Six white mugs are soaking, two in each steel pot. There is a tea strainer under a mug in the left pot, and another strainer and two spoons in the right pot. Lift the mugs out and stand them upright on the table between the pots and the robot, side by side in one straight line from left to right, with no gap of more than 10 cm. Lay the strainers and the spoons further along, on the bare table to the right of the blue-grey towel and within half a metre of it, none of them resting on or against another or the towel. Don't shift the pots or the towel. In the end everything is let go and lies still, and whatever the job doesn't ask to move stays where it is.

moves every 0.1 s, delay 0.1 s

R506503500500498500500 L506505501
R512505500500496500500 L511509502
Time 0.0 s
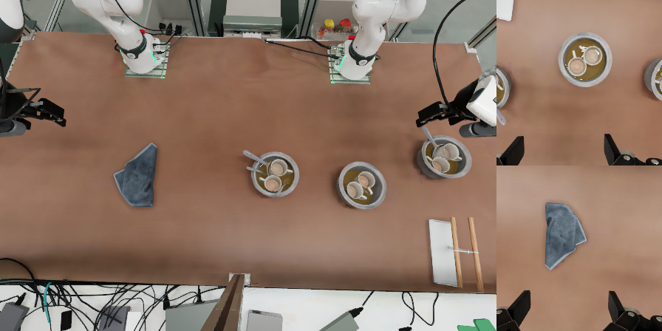C571 R365650328499600505401500489088e365592443 L624651335497600509400498491089e627591447

R525510500500492499500 L524519505499502500493
R537515499499487499500 L535527506499503499493
R552521498498482498491 L550539511498505499487
R562526499498479497491 L560546516498506498493
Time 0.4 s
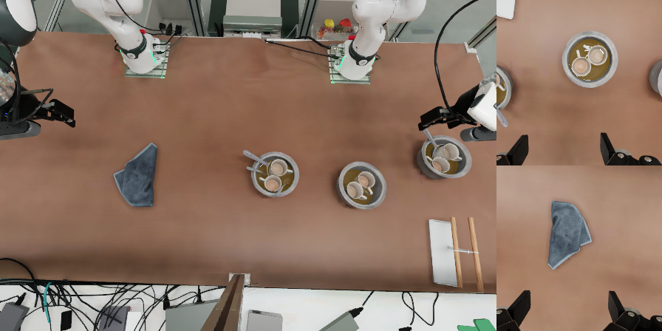C571 R372653328499600505402500482088e366592443 L630657335497599510400498491082e628591447

R573530500498475497485 L570552520497508498486
R579533501498473496494 L574554525497508498492
R583534500498472496489 L575555527497509497484
R584535500498471496495 L574555527497509497492
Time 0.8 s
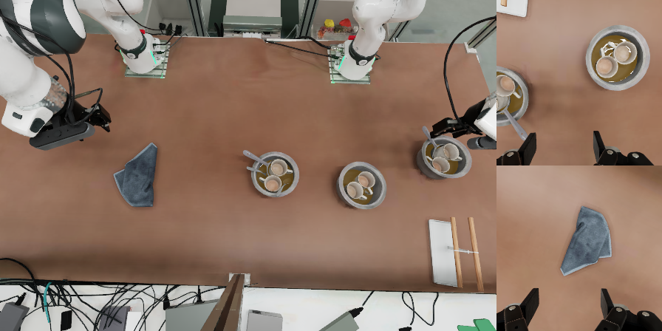C571 R394662329500600503409501459073e369592442 L650674338498600509400498496067e631591448

R583535499498471496489 L573555526497509497484
R582535498498471496494 L572554525497509497492
R582535497498471497489 L572556522497509497484
R581535496498471497494 L573558519498509497491
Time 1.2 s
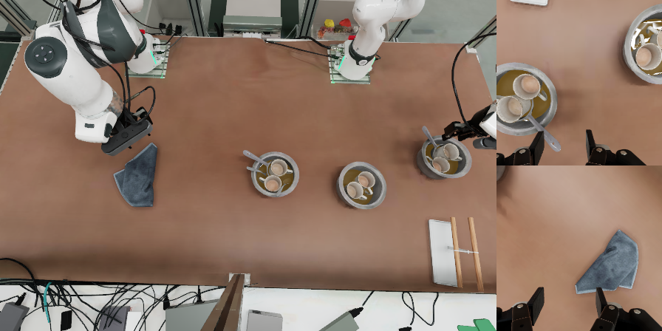C571 R420673330503600502425504434063e374594439 L673692345500600507400499503051e635591449

R581534494497471498488 L568561516499509497484
R581533491496470499494 L563563513499509496492
R582532489496470499489 L549560509500507497492
R583532488496470499494 L537556506500505497500
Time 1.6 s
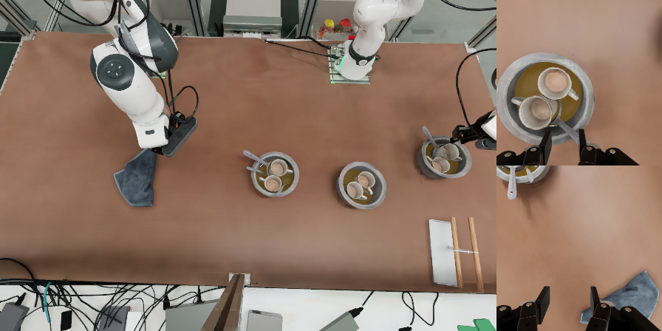C571 R445684332506600502447505415050e380599432 L693710351502600505400501509034e639594443

R584532487496470499489 L522543503500504498500
R585533486495471498494 L512532500500503499500
R585534486495470498489 L506517499499503500500
R586535486495470498494 L503506499499503500500
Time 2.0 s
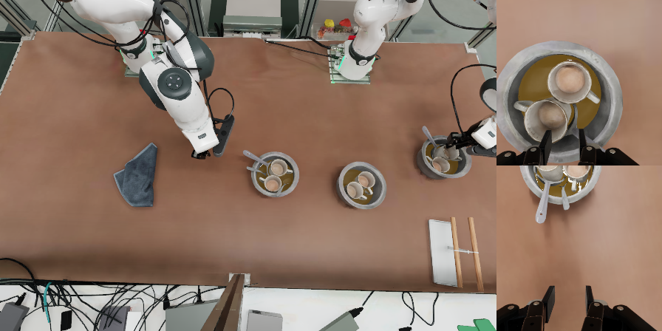C571 R469695332507600501475502403039e390609423 L699725352503600506401503511034e643597436

R579537486495470498489 L503499499498502500500
R574539486495471498494 L502497499
R557540486496480499494 L502497499
R543540486497489499500 L502497500
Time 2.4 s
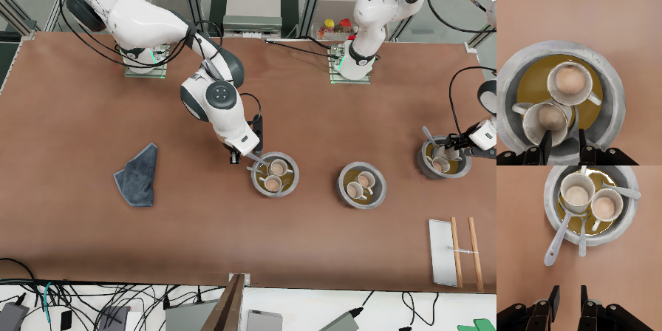C571 R492707332508600499504499400028e401623415 L700726352504600506401503512034e643598435

R527532486498495499500 L502497500
R515524486498497499500 L501497501
R508511487498498499500 L499498501
R504501489497498500500 L498498501
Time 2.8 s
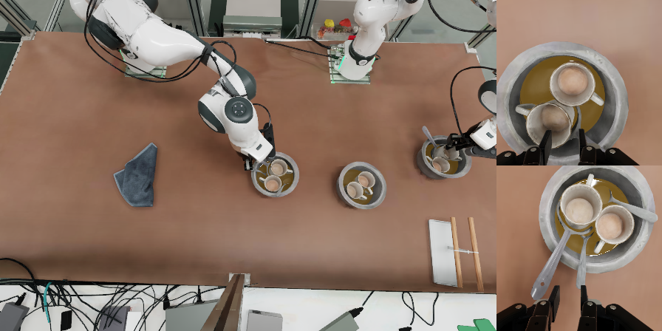C571 R500719331509600500510499400028e407633412 L701726352504600505401503513034e643598435

R504495491497498500500 L497498501
R503494493497498500500 L497498501
R503495494497498500500 L497498501
R503496495497498500500 L498499501
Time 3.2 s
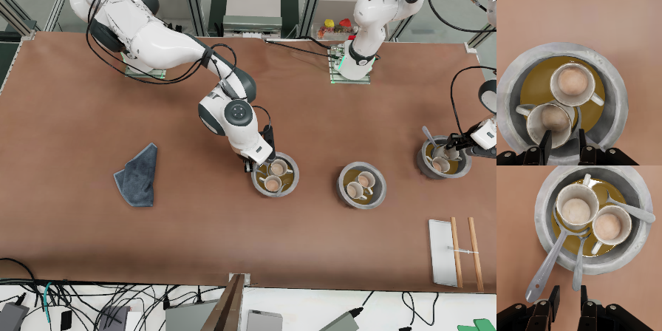C571 R500720330509600500510499401028e408635411 L701725351504600505401503513034e643598435

R503497496 L498499501
R502498497
R501499498
hold
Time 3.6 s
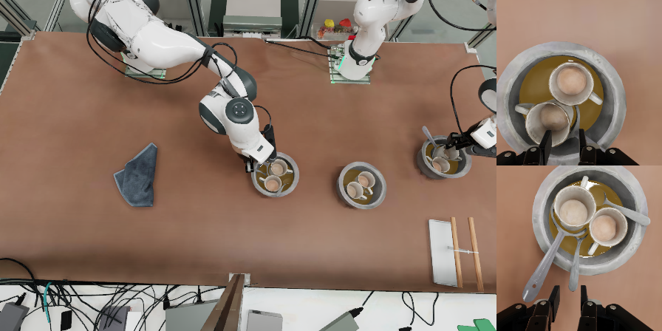C571 R501719329509600498512497401028e408635412 L700725352504600504401503513034e643597435

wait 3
R499505500501503499500 L499508499501498500500
R497508500501505498500 L499515499501495500500
R495514500501509495500 L499524499501494499500
R492519501501513494500 L500532498501493499500
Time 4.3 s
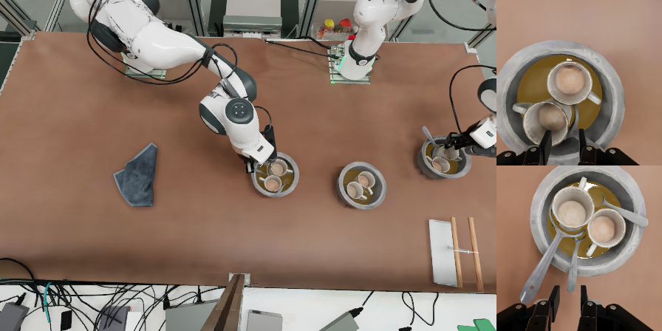C571 R501720328511599497511496401028e408635411 L700726352503600504401502512034e643598435

R491523504502512495500 L502537497501494499500
R491523508503509496500 L503539496501495499500
R493520510503507498500 L504537496501496498500
R497519510503505498500 L504534496501497498500
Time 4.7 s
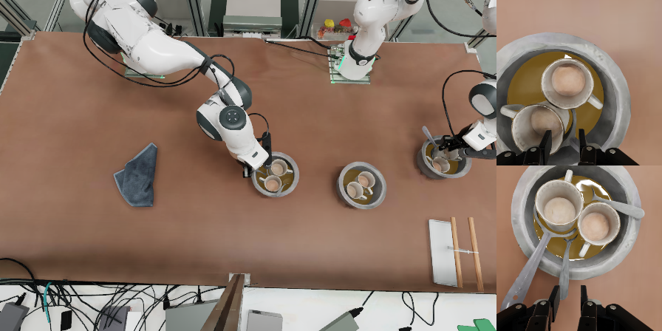C571 R500727326514599495504494400028e406635410 L699734353503600504400502509034e644599432

R498518509503505499500 L503525496501497499466
R499518507503504499500 L502517495501497499466
R499514506503505499500 L502511495501497499467
R498509505502504499500 L502508494501497499485
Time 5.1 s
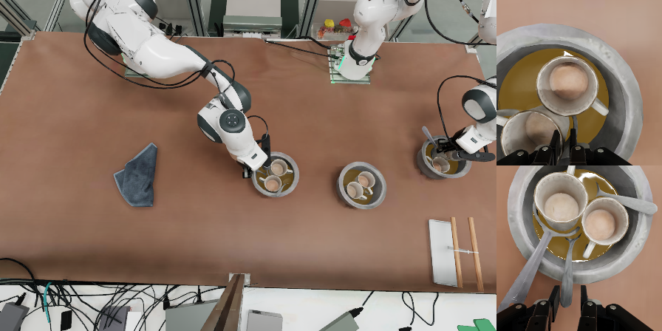C571 R500732327515599495503495400028e406636409 L700739354503600505400503509011e645601429

R498503504502504499472 L502507495501497499493
R498500504502504499472 L502507495501497499493
R498499504502504499473 L502500495501498499493
R498500504502504499486 L502492495
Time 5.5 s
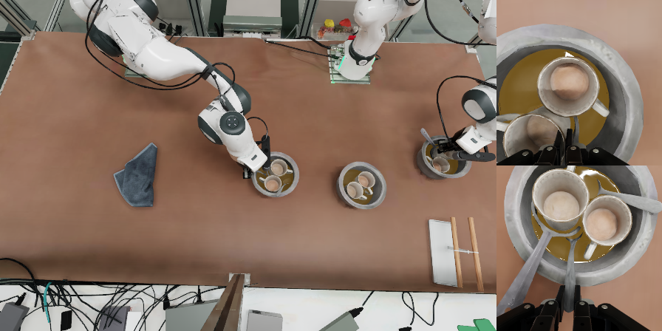C571 R501734327515599496503495400014e406637409 L699739353503600504400503507007e645601429

R498499504502504499486 L502480496
R498499504502503499486 L503467496
R494493505 L502452497
R490487504 L502439499
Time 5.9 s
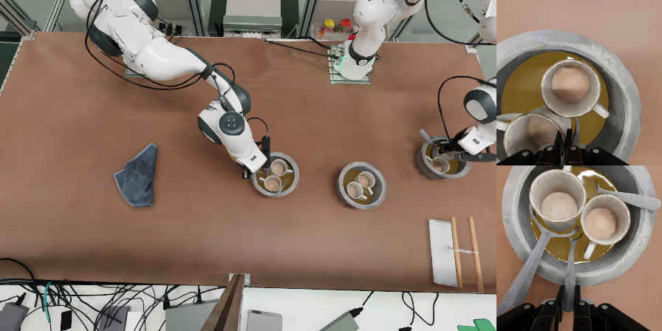C571 R501734327516599496500496400014e406637409 L699737352503600505400503506007e645601430

R485480504 L503439502
R482474505 L503446505
R480470505 L503462507
R480468506 L504477508502501498493
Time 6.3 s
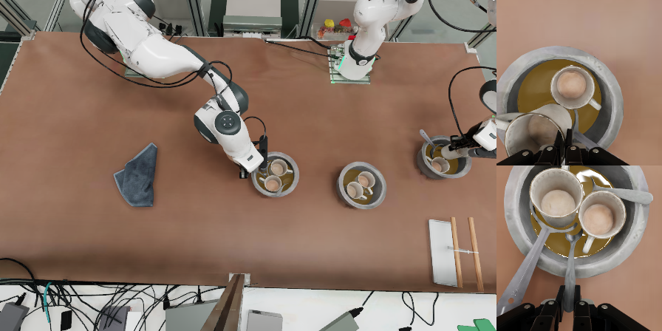C571 R498731327516599496498496400014e404634410 L699724350502600503400501505007e643598435

R483465508 L504487508503501497493
R485464509 L505491508503501497493
R490455510501497501490 L505491507503501497493
R493447510502497501490 L505491507503501497493
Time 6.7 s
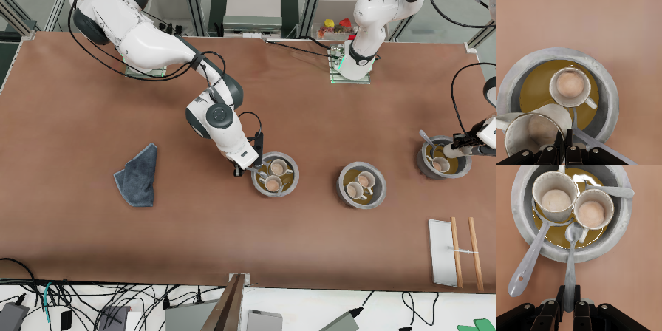C571 R494722326516599495496495400014e401628411 L699721351502600503400501505007e642597437

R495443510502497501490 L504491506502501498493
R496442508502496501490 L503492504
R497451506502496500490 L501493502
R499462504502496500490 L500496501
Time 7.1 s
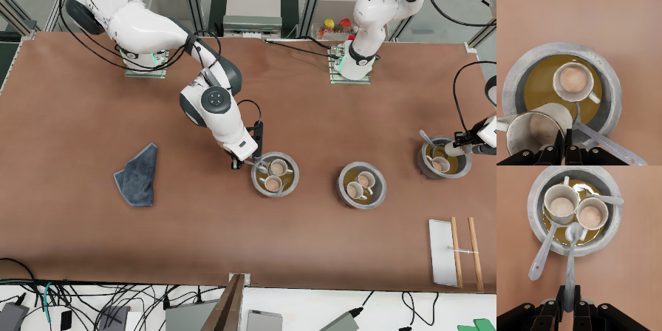C571 R493707328515599495496495400014e399622415 L700720352504600505400503506003e642596438

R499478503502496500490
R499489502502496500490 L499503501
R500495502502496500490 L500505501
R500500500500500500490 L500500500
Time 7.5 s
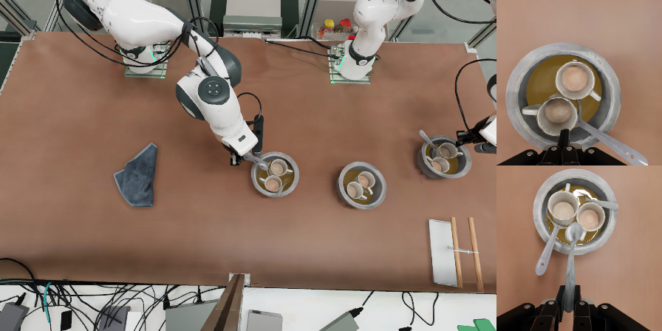C571 R493700328515599495496495400014e398620416 L700718352504600505400503507000e642596439

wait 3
R494501500 L501501498500503500500
R487502500500500499490 L502502498501506500500
R473505501500500497490 L504504495502514500514
R461506503500500496490 L506506493503520501506
R443507507499499495490 L509510490504528502512
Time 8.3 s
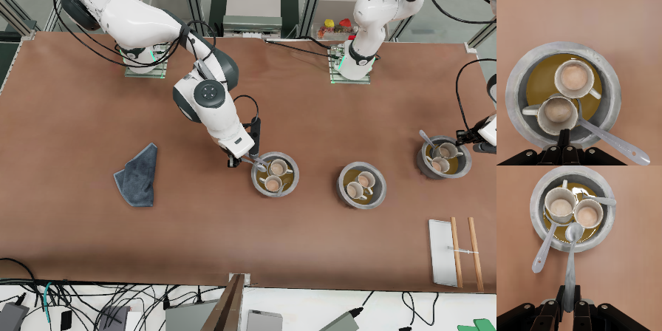C571 R490702326517598495495496400014e396619416 L700718352504600506401504512007e642596438

R429507510499499494490 L512513486505533502500
R416509514499499493490 L515518483507540503515
R407510517499499493490 L517521480508544503508
R403512519498499493490 L518522480508544504514
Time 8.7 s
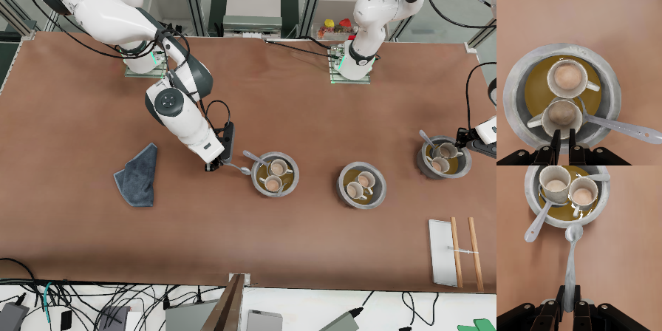C571 R471706325525597495494497400014e384610419 L702719351506599509410501544018e643597435

R403513519498499494490 L518521480508542504506
R405513519498499494490 L516519483507536505510
R407512518497499493490 L514516484506531505505
R410511516497499493490 L512513487505524504506
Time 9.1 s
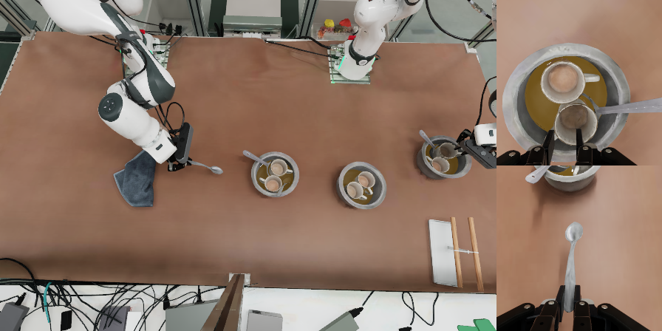C571 R442711326534594495492498400014e371601426 L706723347508599514434494575030e645601429

R410511514497499493490 L510511489504519504500
R412511513497499493490 L507510491502512503500
R414510511497499493490 L505508493501508503500
R415510510497499493490 L504508494500505502500
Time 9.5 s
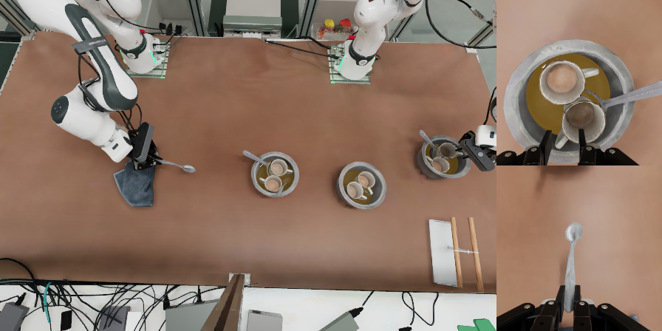C571 R414717328542591494491498400014e363597432 L707725345509598517447490584034e647604426

R416510510498499493490 L504507495500504502500
R417510511499499492490 L504507495500504502500
R417509510499499492490 L504507495500504502500
R418510507499499491490 L504507495500503502500
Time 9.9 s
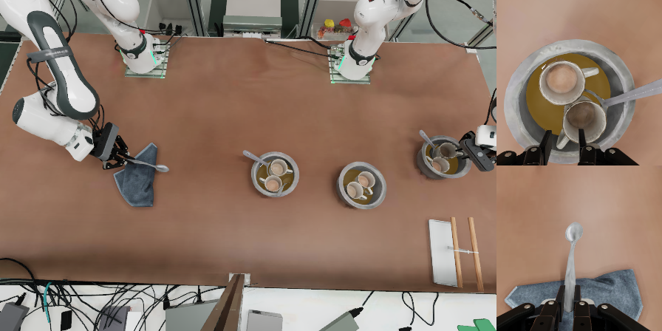C571 R386721330549587492490497401014e355597434 L708725345508598517449490586034e647604426

R419512504499498490490 L503506496
R420515501499498489490 L501504497
R420517496498498488490 L499501498
R419518493498498488490 L498499499
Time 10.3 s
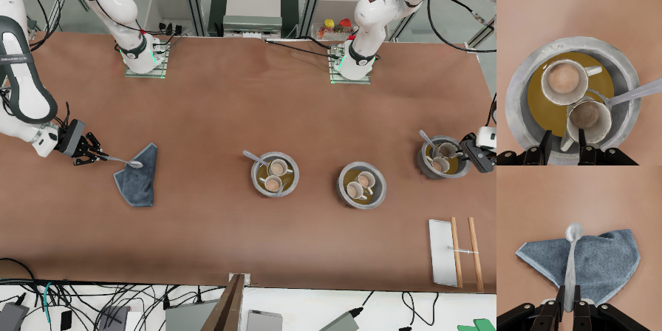C571 R359725334555583492489498401014e345599434 L709727344508598517451489587034e649605425

R418519492498498488490 L498498500
R417520492499498488490 L498498500
R415522493499497489490 L498498501
R419530494499497490490 L498499501
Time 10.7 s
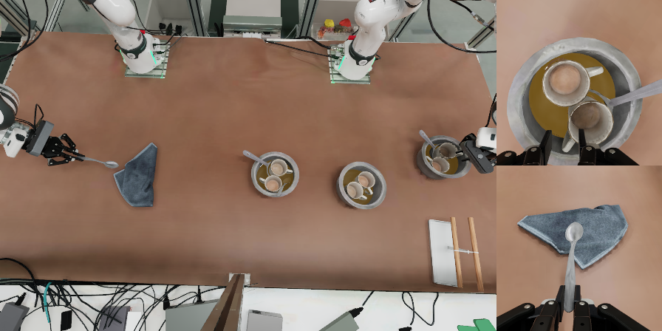C571 R334729334564576489486498401014e332607430 L709727344508598517451489587034e649606424

R424536495500496491490 L498499501
R442544495500496494490 L498499501
R458549495500495497490 L498499501
R476545495500495499490 L498499501
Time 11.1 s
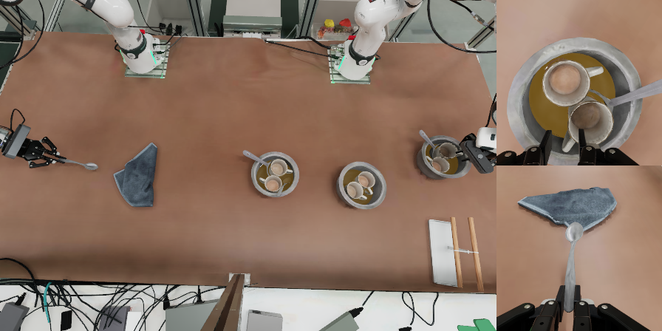C571 R312738334570570487484498401014e318620426 L709727344508598517451489587034e649606424

R489538497501494500490 L498499501
R494528498501494501490 L498499501
R496523499501495502490 L498499501
R496515500501495502490 L498499501
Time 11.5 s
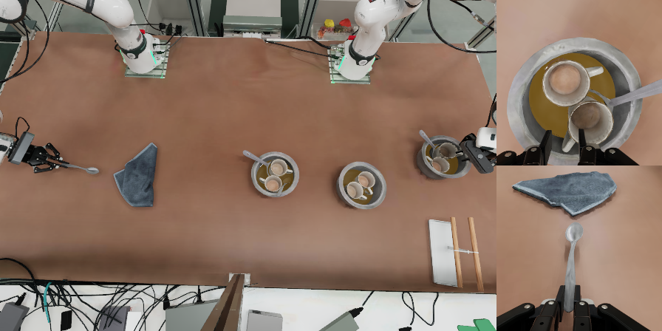C571 R309748333572568488484499401014e313629423 L709727344508598517451489587034e649606424

R497511500501495503490 L498499501
R496508501500495503490 L498499501
R496507501500495503490 L498499501
R497507501500495503490 L498499501
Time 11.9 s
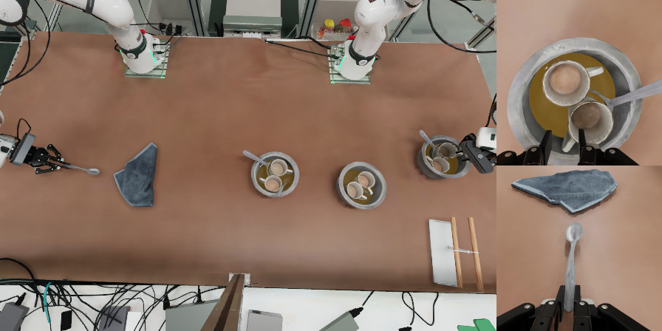C571 R309750333572568488484499401014e312631422 L709727344508598517451489587034e649606424

R497507501501495503490 L498499501
R498507500501496502490 L499499502
R499505500501497501490 L499500502
R499504500 L499500502
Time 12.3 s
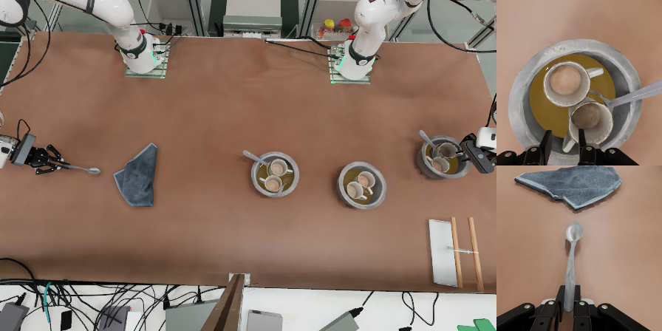C571 R308751333571570490488498401014e312632421 L708727343507598516451489587034e649605425

R499501502 L500500502
R499499502
R499498502
R500498501
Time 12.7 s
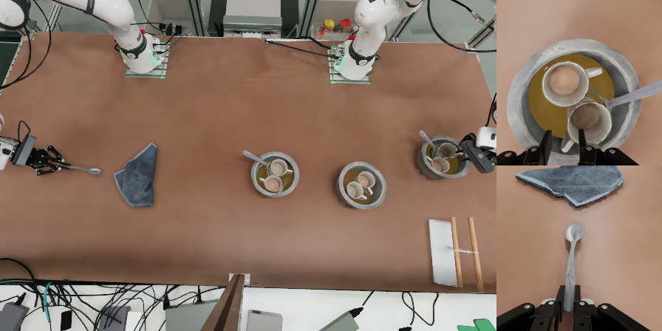C571 R308752333571570492489499401014e312633421 L708727344507598516451489587034e649605425

hold
hold
hold
R501499500500500500516 L501508502500497500500
R501500500500500500516 L502515503500495499500
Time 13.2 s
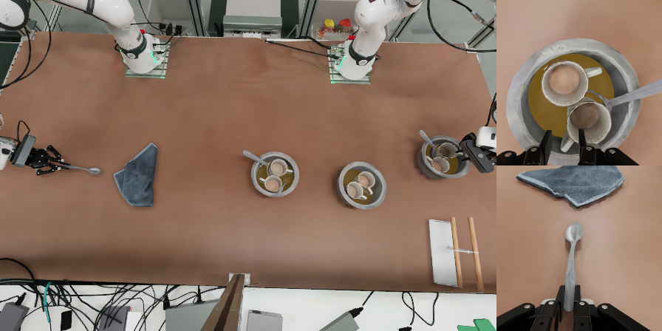C571 R308752333571570492489499401014e312633421 L708727344507598516451489586034e649605425

R501500501500501500516 L503523504499494499500
R501500501500501500508 L505530503499493498500
R501494501 L505534501499494498500
R500487501 L506537499499496498500
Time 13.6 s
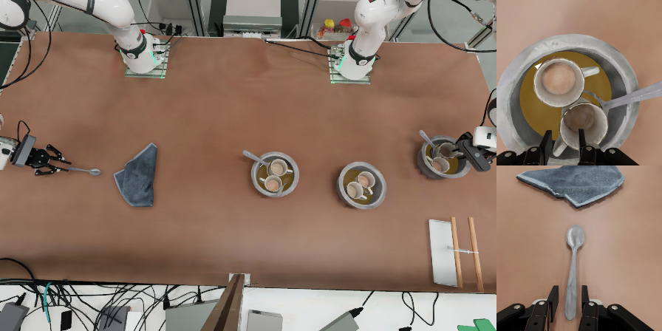C571 R308752333571570492489499401030e312633421 L708731347506598517448489584034e649605425

R500474501 L506536497499497498500
R501462501 L507534496499498498500
R501445501 L506526494499498499466
R501433502 L506518493499498499466
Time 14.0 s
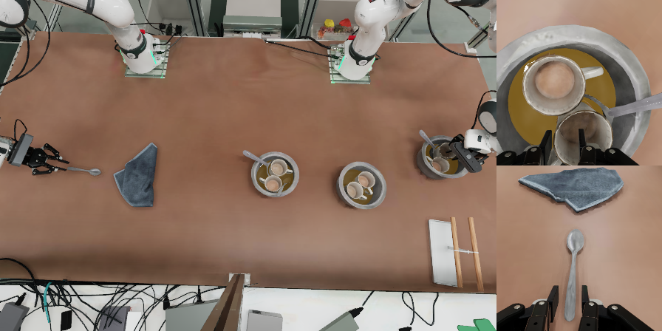C571 R307747333571570492490499400030e313630421 L708738349506598517447489584033e650607422

R502426503 L506513493499498499468
R503423504 L506510493499498499486
R504432505 L506509493499498499494
R505441505500503499500 L506508493499498499494
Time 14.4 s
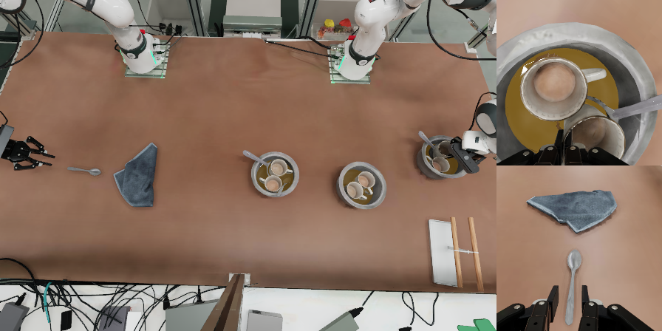C571 R306727332570571493491499400030e317622425 L708740349506598517447489584006e650608421

R506457505500503498500 L506502493499498499494
R506468504500503498500 L506496493
R506481503500503497500 L505486494
R506489503500504497500 L505477494
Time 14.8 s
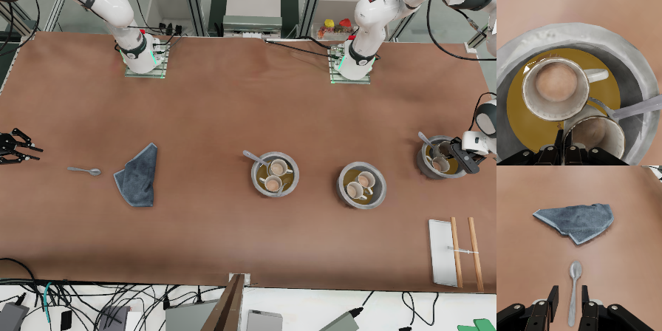C571 R306714333570572494492499400030e320616428 L709740348507598517446490583006e650608422

R506493502500504497500 L504463496
R505494502500504497500 L502451498
R505493501499504498500 L501445500
R505493501499503498500 L500443501
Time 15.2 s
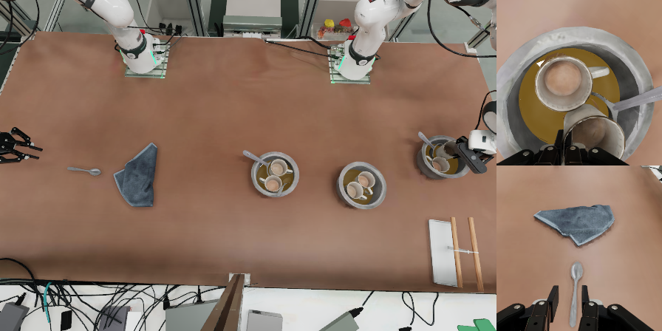C571 R306714333570571494492499400030e320616428 L710733347507598516445490583006e650607423

R505493500499503498500 L500453502
R504494499499503498500 L500463502
R502496499 L500477502
L500486501
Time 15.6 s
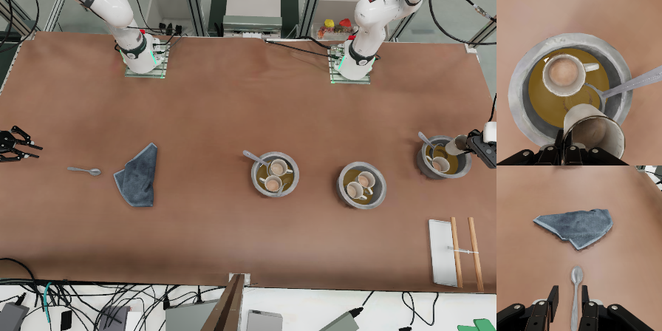C571 R308712333571570492490499401030e320615430 L710721347507599516444491582006e648603428

R500501498 L501492501
R500502498 L501493500
R500502498 L501493500
L501493500
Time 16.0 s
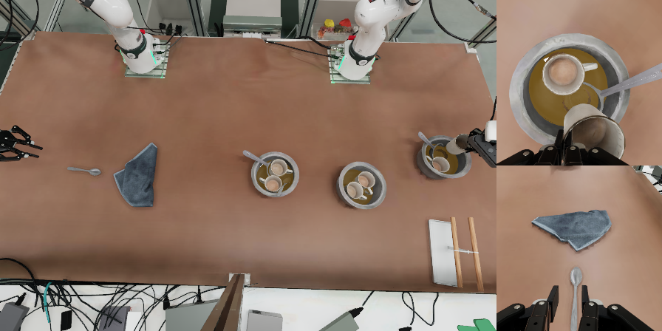C571 R308712333571570491489499401030e320614430 L710720347507599516444491582006e648602429

L501493500
L501494499
L501496500
L501498501
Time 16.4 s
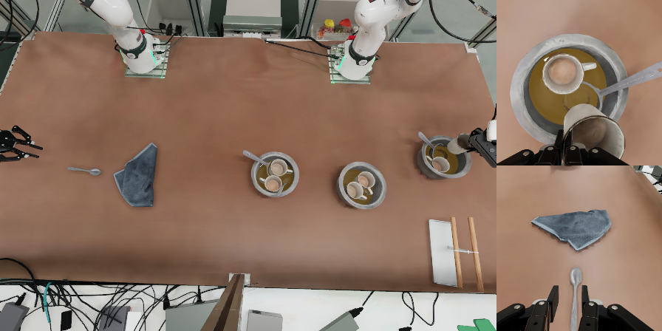C571 R308712333571570491488499401030e320614430 L710719347506598516445490583006e648602429

L501499502
L502500502
L502500502
L502500502
L501500502
hold
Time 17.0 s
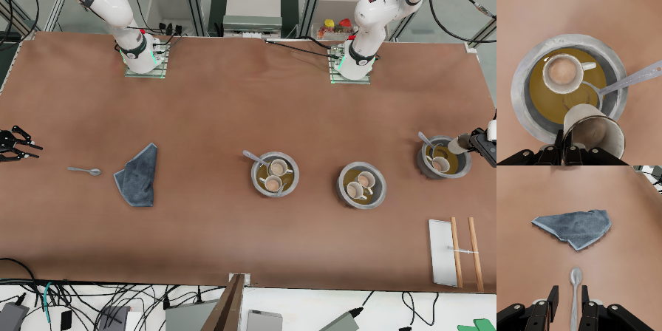C571 R308712333571570491488499401030e320614430 L710718347506598516445490583006e648602429

hold
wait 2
L499494502
L498487502
L490479508
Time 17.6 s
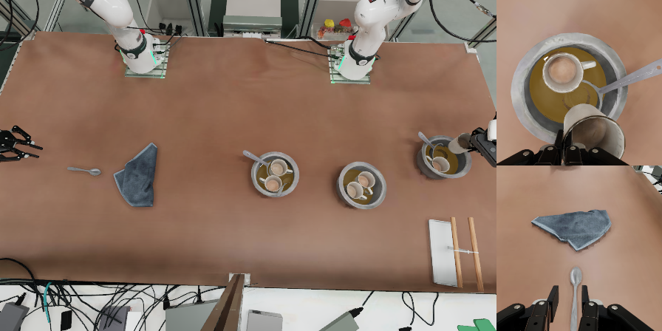C571 R308712333571570491488499401030e320614430 L710718347507598517445490583006e647602430

L482472514
L468474525500510502494
L457478534500520504494
L442487546500529505494
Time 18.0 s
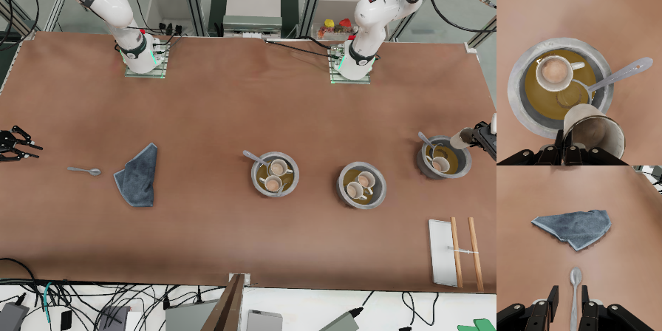C571 R308712333571570491489499401030e320614430 L706710350507598517450489586006e645598435

L432493555499533506494
L426498560498534506494
L423500562497535506494
L425504561497535505494
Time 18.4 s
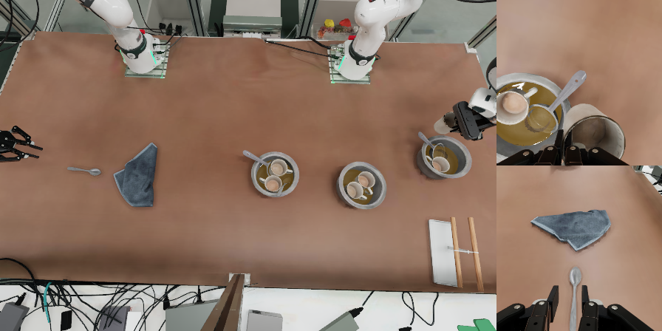C571 R308712333571570491489499401030e320614430 L687708364505598517481484597006e637591451

L427507558496536505494
L437518550496533505494
L445528542496529505494
L459545530496519504494
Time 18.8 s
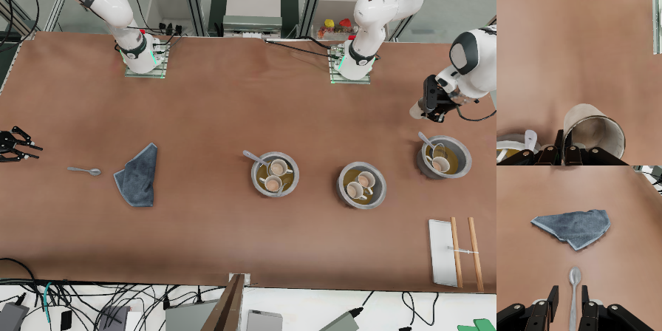C571 R308712333571569491489499401030e320615430 L666711381505599515517484597006e629588470

L469558520496510503494
L481564509497504502494
L490566502498502501494
L497558495
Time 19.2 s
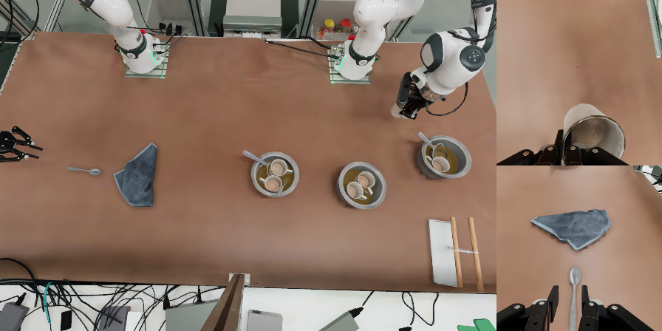C571 R308712333571570491489499401030e320615430 L657726389505599512530487595006e628588473

L500551492
L502541490
L503533491500497500494
L504526491499496500494
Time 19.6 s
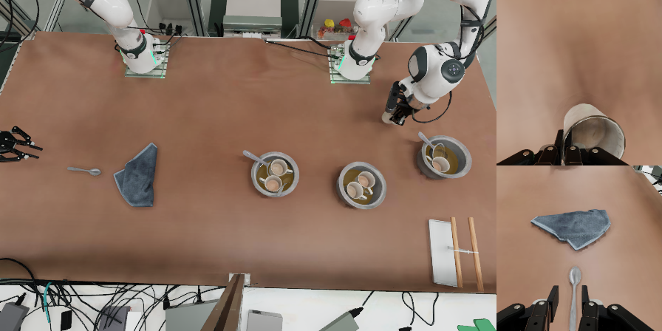C571 R308712333571570491488499401030e320615430 L655740390504599512533487594006e631589461

L505522490499496500494
L506516490499496499494
L507511490499496499494
L508507490499496499494
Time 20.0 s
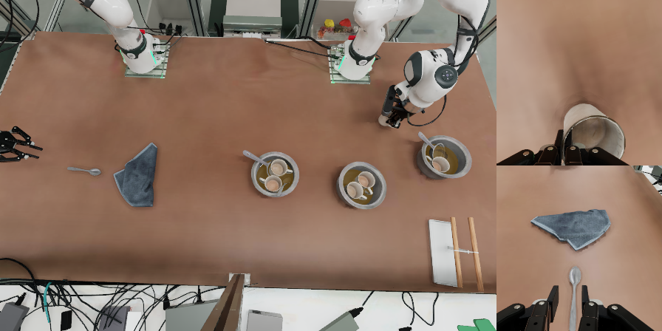C571 R308712333571570491488499401030e320615430 L654745390504599512533487594006e632589455

L508505490499496499494
L508504490499496499494
L507505491499496499494
L506505492499497500494
